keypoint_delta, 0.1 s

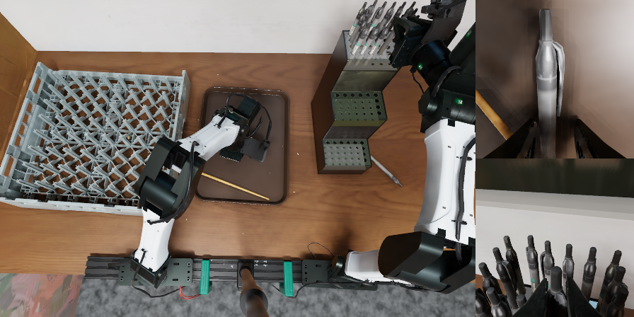R 327 475 462, -24 19 95, 97 3 24, 11. L -14 887 347, 2 99 11, -30 11 -95, 25. Camera 906, -1 94 34, 100 1 0

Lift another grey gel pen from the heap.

R500505499509500503488498498 L500502502501499503499501494
